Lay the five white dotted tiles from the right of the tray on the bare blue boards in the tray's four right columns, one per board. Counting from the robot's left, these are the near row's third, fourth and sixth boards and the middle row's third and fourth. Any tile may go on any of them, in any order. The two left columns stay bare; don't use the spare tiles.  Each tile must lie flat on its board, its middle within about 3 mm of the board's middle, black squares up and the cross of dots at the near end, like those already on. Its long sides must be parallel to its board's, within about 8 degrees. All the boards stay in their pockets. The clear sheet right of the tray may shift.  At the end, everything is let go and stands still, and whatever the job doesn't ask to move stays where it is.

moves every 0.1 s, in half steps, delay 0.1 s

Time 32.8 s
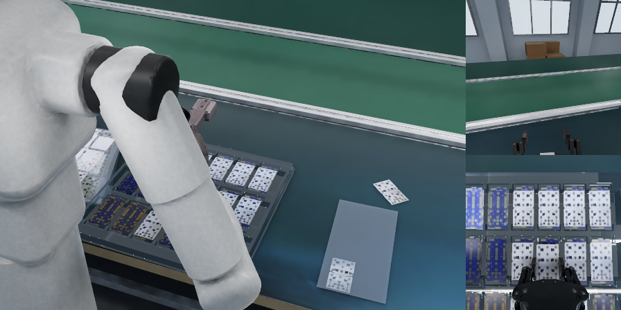C537 R481700482516590541593500464043e496649380 L412664571546529584588500452071e347654445

R506500501
R506500501
R506500501
R506500501
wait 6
R500504500
R502508500
R502508498
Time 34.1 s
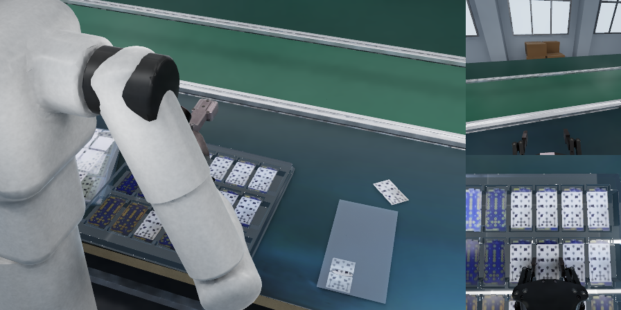C537 R482701482516590541593500463043e496649380 L412664571546529584588500452071e347654445

R500508498
R498506498
R496504499
R496500499
hold
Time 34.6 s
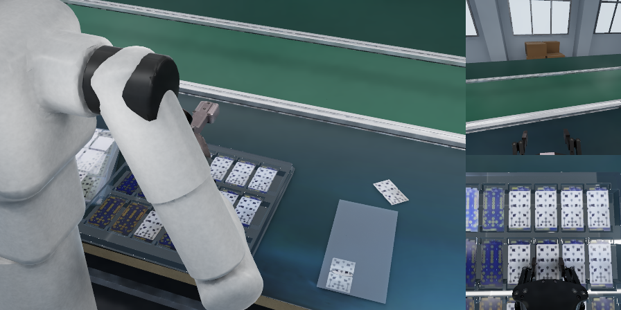C537 R482702482516590541593500463043e496648380 L412664571546529584588500452071e347654445

hold
R496500499
R494500499
R496500501
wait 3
R498500500500498500514
hold
hold
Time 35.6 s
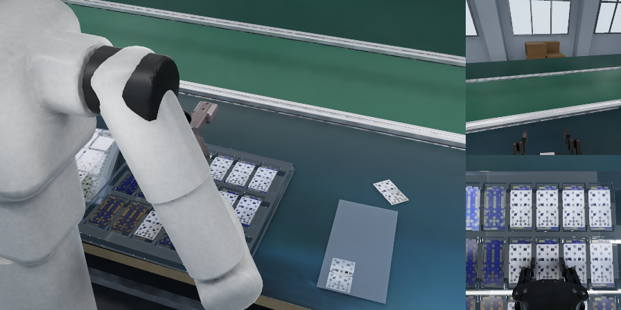C537 R481702482516590541593500464054e496648380 L412664571546529584588500452071e347654445

R502498500500500500491
R502498500500500500490
R502500500500500500493
hold
hold
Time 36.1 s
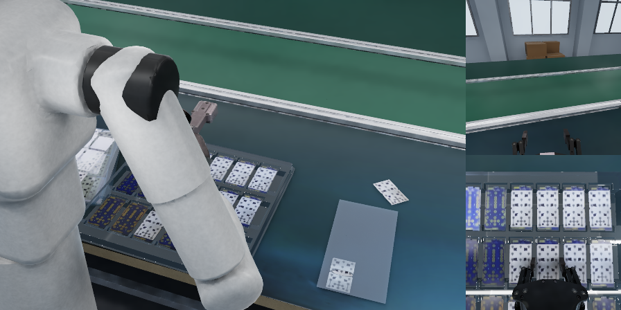C537 R481702482516590541593500464046e497648380 L412664571546529584588500452071e347654445

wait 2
R500492500
R500484500
R511480492
R521480484
R562484453
R594488428498500500500
